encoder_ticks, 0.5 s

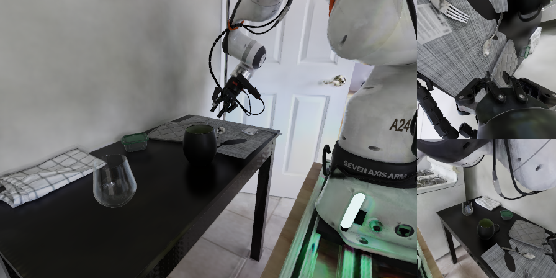R joints -33 50 -18 -84 54 105 -47, 547 -373 71, 30 58 -76, 36 67 65, 38. Camera 43 452 334, 51 -77 -37, -83 -55 0
1668,2613,1842,1096,2658,3238,1512,38

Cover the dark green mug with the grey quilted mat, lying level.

1643,2661,1865,1157,2684,3209,1515,38
